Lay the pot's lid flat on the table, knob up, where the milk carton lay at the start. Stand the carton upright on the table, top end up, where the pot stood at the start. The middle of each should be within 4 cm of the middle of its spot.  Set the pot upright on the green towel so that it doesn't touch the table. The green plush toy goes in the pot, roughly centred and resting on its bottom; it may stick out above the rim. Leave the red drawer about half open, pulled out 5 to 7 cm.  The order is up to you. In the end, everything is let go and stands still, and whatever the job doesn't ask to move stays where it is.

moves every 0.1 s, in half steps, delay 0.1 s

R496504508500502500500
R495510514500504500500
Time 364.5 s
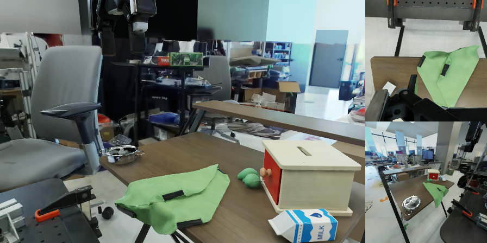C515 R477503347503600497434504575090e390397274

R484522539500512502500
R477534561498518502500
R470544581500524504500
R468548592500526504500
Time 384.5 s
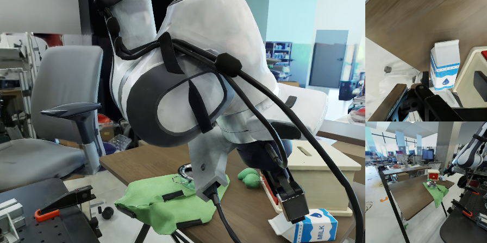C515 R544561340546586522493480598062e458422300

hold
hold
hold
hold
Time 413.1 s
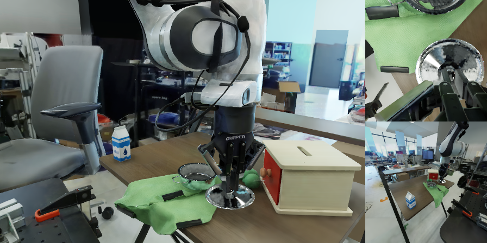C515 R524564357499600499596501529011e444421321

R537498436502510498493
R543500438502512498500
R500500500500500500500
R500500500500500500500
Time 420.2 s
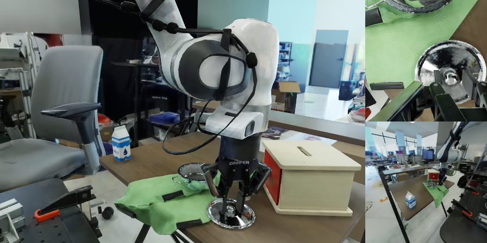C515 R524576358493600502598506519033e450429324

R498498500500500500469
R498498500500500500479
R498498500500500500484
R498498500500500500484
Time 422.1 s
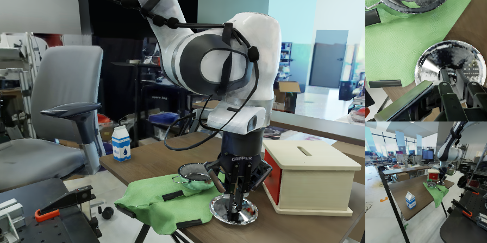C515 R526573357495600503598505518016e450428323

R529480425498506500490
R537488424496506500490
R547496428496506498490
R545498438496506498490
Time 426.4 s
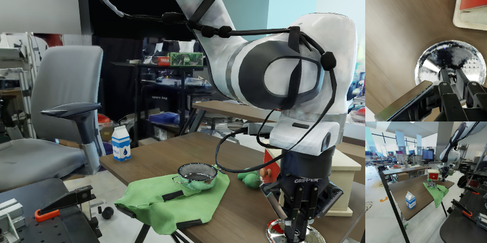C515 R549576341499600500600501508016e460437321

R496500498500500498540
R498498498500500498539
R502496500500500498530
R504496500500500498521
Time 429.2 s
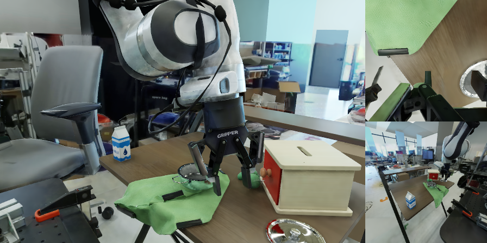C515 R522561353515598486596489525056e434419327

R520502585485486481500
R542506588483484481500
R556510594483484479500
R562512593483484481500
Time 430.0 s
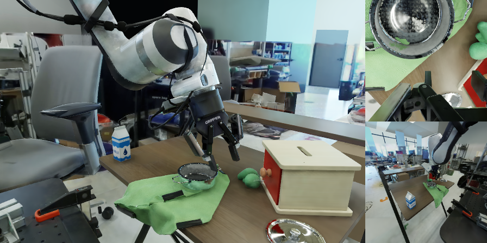C515 R525561378533593481588478542056e427429341

R552510552485492489500
R548508544487494489500
R544506538490494490500
R540504534490494490500
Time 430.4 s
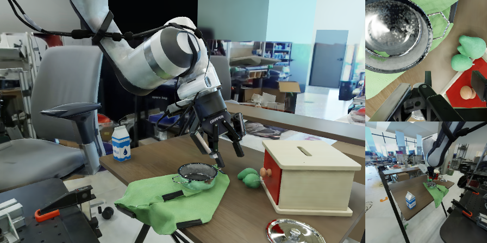C515 R530562385538590479585475547056e427435345

R533504531490496492500
R529504527490496494500
R527504525490496494500
R527504525490496494500
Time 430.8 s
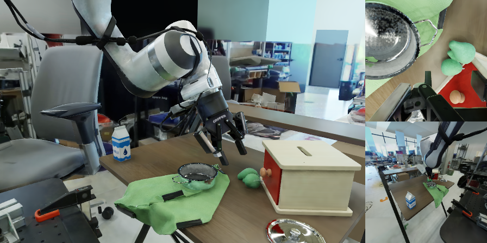C515 R532562389540589478583474549056e427438347

R527504525492496494500
R525504519492498494500
R521504513492498494500
R518504509492500496500
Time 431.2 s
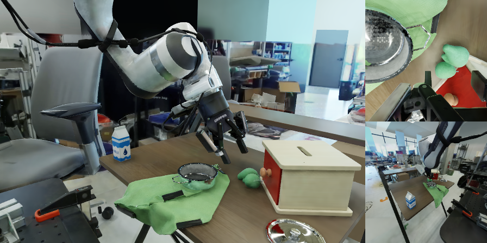C515 R534563391542588478582473550056e427440348

R516502507494500496500
R514502509494500496500
R514502509494500496500
R512502509494500498500
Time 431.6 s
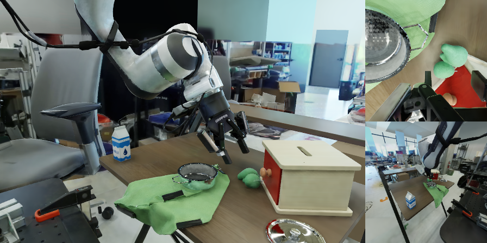C515 R535563391543588477582473551056e427441349

R508504508
R504502504
hold
hold
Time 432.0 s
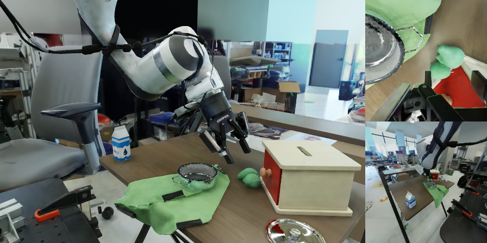C515 R536563392544587475582474552056e428443350

hold
R496498498
R496500500
R496500500
R496500500
R496500500
R496500500
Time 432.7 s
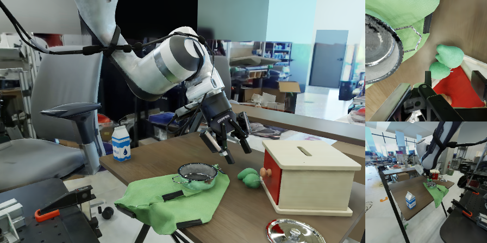C515 R537563392544586475582474551056e428443350

R496498500
R496498500
R496498498
R496498498
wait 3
R500504498
R502512496
R512528491498498500500
R520542489
R522542491
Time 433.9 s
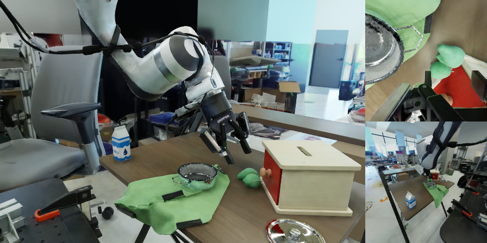C515 R536563392543587475582474551056e428444350

R528548495
R532546501
R534544506502494498500
R533536511502494496500
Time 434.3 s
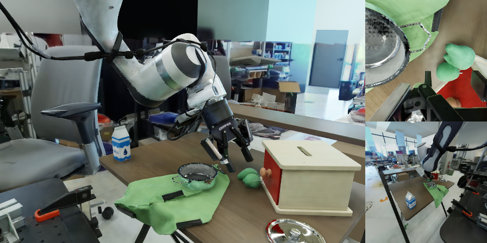C515 R537568389542586472583476551056e429446351

R531534513504494496500
R529534513504494496500
R529534511504494498500
R529532511504496498500
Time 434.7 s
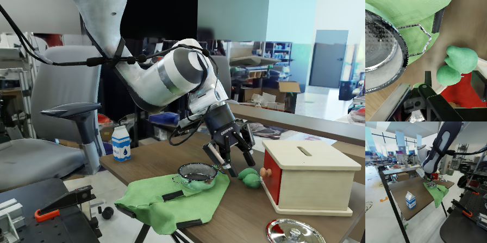C515 R538570388543586472582476551056e430448351

R529532511504496498500
R529534511504494498500
R527530513504494498500
R525528513504494498500
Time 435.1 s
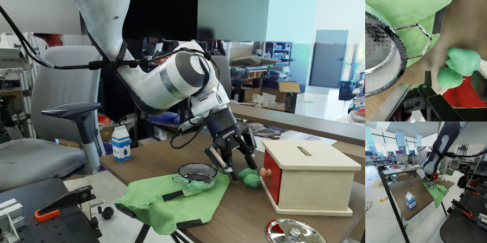C515 R539572387543586472582476551056e431449351

R523522515504496498500
R523520515504496498500
R521520515504496498500
R521520513504496498500
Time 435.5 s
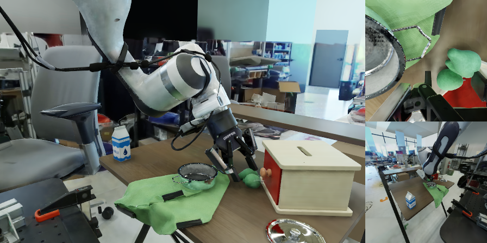C515 R540573387543586472582476551056e431450351

R519518511504496498500
R514514507
R508508504
hold
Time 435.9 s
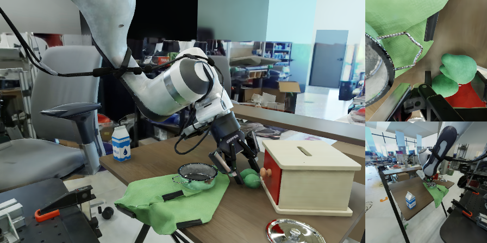C515 R542575389544586474581474552056e433453351

R496498502
R496498500
R496498498
R496498498
R496498498
R496498498
R496498498
R496498498
R496498498
R496498498
R496498498
R496498498
R496498498
R496498498
R496498498
R498498498
R498498496
R498498496
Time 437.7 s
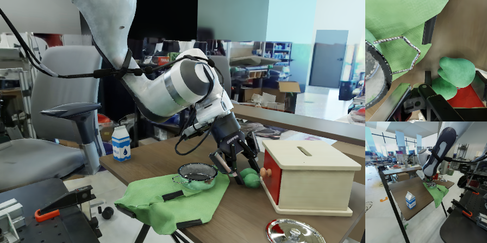C515 R542576389544586475581474552056e433453352

R498498496500500500460
R500498498500500500460
R500498498500500500460
R502498500500500500460
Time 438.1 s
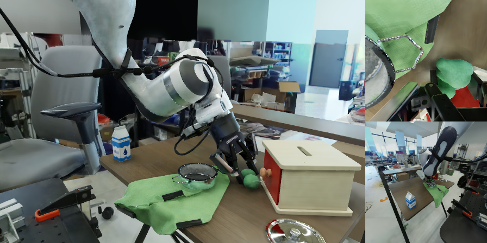C515 R542576389544586475581474552042e433453352

R502498502500500500460
R502498502500500500460
R502498502500500500460
hold
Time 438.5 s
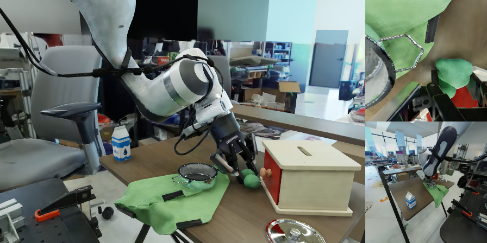C515 R542575389544586475581474552041e433452351

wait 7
R498492502
R494482504
R482458509498498500490
R468438511
R440424507496488504490
R416418498494478508490
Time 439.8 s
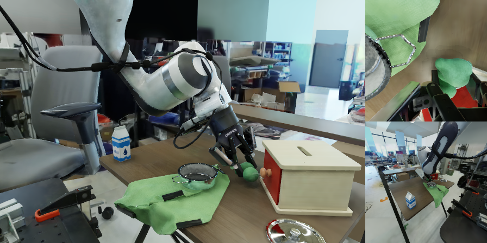C515 R541571392545586477580473553040e431449351

R401434482493470512490
R397450473491466514490
R398470469491462512490
R400484468493460512490
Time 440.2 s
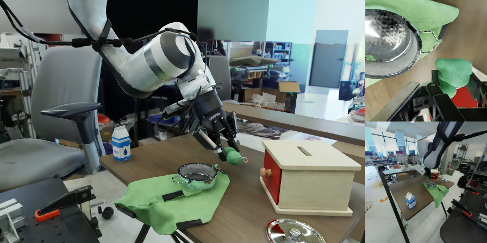C515 R529561393543588480573479565040e425437348

R405492470493460512490
R407494474493462512490
R421500480494468510490
R435504483496474508490
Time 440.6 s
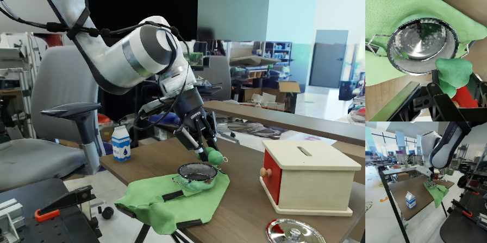C515 R516561390541590484561486578040e420429344

R457522488498482504490
R477534489498488502490
R492532492500494500490
R502532496
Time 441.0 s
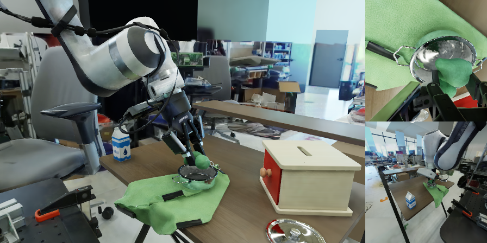C515 R509563389539591486555489583040e419426342

R508534500
R510536502
R512536501
R512530501
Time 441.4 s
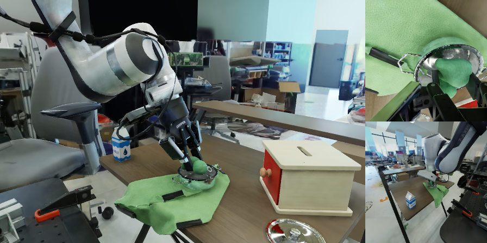C515 R508567388539591486554490584040e419428343

R514530503
R514528505
R514530505
R514526507
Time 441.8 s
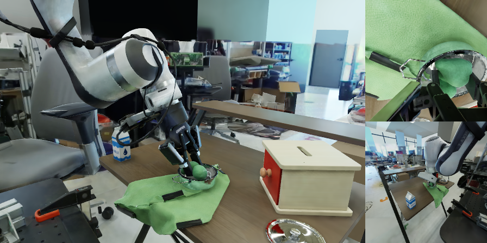C515 R507569387539591486553490584040e419429344

R516522507
R516518509
R516514509
R514514509
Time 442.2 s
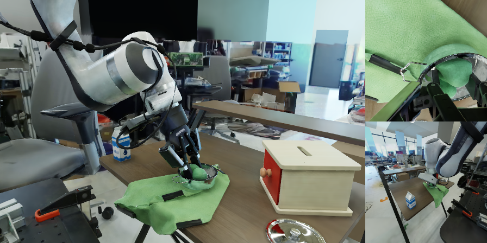C515 R507571387539591486553490584040e419430345

R514512509
R514512507
R510510506
R506506504
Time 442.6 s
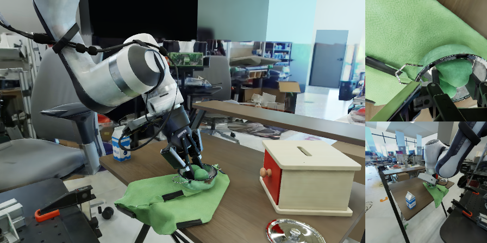C515 R509572388539591487553489584039e420432345

hold
hold
hold
hold
